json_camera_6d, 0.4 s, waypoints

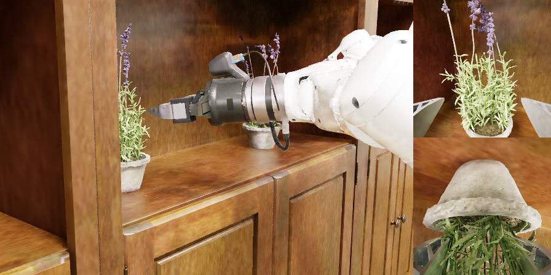R 136 -51 1329, -81 54 24, -16 20 -97, 51. L -73 -50 911, -94 6 35, 33 -19 92, 85. Camera 284, 0 -98 -19
{"right": {"position": [0.136, -0.051, 1.329], "rotation": [0.569, 0.819, 0.074, -0.156, 0.195, -0.968], "gripper": 0.051}, "left": {"position": [-0.073, -0.050, 0.911], "rotation": [-0.119, -0.980, -0.162, 0.333, -0.193, 0.923], "gripper": 0.085}}

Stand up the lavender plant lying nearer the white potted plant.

{"right": {"position": [0.204, -0.093, 1.298], "rotation": [0.573, 0.816, 0.073, -0.154, 0.195, -0.969], "gripper": 0.086}, "left": {"position": [-0.073, -0.050, 0.911], "rotation": [-0.118, -0.980, -0.163, 0.333, -0.194, 0.923], "gripper": 0.087}}
